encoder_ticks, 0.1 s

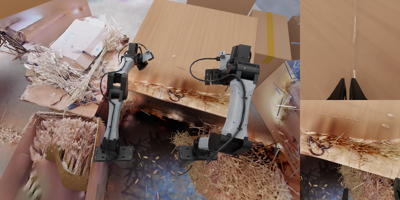R joints -14 76 99 -83 -6 -11, 276 -280 817, 50 -2 -86, -3 -100 0, 98. L joints -10 150 127 -29 26 50, 615 50 537, 47 -53 -70, -86 -44 -25, 8. Camera -177 44 1455, 47 -1 -88, -1 -100 1
1891,2918,3175,1103,1979,1927,98,1939,3754,3491,1721,2344,2614,8

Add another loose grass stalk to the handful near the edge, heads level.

1891,2918,3175,1103,1979,1927,98,1934,3758,3502,1756,2369,2623,8
